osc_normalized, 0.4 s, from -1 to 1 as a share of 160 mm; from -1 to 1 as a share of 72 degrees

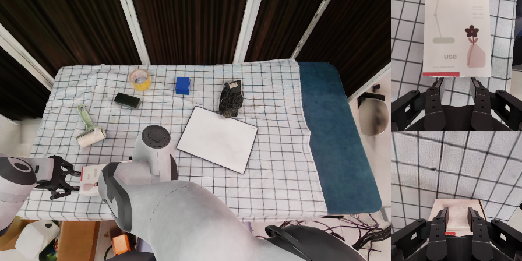R 377 215 74, -8 33 -94, -97 -23 0, 30. L 325 445 72, 7 -33 -94, -98 -21 0, 40. Camera 222 -7 857, 39 4 -92, 8 -100 -1

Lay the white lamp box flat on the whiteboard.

[-0.005, 0.010, 0.042, 0.000, 0.000, 0.000, 0.29, 0.001, -0.012, 0.043, 0.000, 0.000, 0.000, 0.06]
